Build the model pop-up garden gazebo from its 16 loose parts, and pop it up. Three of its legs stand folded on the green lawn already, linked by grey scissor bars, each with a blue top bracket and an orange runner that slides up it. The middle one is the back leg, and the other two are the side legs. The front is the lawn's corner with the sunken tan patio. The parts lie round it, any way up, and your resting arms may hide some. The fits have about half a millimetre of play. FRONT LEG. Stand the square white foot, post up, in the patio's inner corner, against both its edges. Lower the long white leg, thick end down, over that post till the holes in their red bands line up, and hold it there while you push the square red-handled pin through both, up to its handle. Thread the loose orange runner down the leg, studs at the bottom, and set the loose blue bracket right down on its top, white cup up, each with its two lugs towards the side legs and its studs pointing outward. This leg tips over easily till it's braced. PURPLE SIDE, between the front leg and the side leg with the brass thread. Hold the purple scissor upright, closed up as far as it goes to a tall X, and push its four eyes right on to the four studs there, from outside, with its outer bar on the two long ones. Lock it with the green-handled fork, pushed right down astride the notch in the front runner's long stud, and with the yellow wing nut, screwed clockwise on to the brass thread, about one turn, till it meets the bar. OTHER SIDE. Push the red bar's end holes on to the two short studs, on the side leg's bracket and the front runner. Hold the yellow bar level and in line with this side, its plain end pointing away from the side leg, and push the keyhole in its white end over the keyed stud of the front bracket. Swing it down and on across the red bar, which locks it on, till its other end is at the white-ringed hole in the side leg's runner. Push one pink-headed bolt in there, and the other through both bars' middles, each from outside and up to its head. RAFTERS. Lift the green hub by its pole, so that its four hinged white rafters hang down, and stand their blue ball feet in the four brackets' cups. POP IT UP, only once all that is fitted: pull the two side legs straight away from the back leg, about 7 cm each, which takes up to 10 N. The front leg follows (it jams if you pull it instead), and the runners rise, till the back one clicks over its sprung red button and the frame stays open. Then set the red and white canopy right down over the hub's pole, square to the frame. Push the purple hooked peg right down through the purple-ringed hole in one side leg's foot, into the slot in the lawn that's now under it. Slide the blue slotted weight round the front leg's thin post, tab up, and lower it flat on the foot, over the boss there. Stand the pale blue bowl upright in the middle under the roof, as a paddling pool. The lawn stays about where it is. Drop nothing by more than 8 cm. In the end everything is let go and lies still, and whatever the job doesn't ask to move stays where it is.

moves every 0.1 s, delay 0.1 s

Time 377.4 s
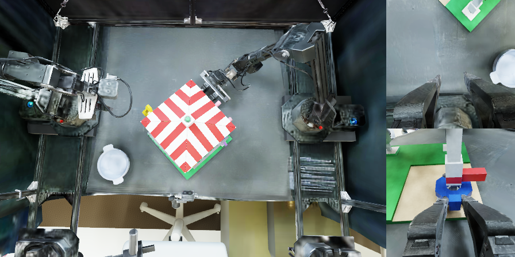C578 R501722319427524436435503576016 L431679309536593498497499400031

R500500500
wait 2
R500500501500500500514
R500500500500500500513
R500500501500500500511
hold
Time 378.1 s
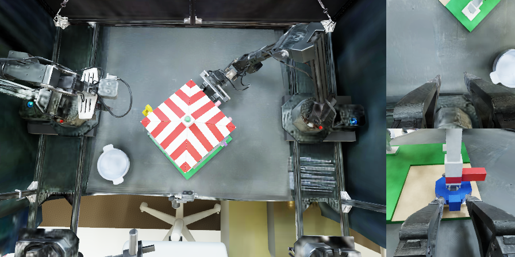C578 R501722319427524436435502576027 L431679309536593498497499400031

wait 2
R506499505 L498506489502505504500
R511497510 L495512479504510509500
R522490517503505498500 L491518463508518515500
R531484521507509496500 L488520454512522519500
R532478512515515493500 L486522450514524521500
